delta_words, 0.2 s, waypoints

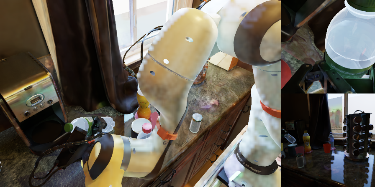R -189 573 471, -34 25 91, 54 -73 41, 58. Camera 749, 0 66 75, 100 0 0

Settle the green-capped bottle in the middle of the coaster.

R left 23 down 1 near 2 tipnear 18 cw 9 tipleft 18 close 40
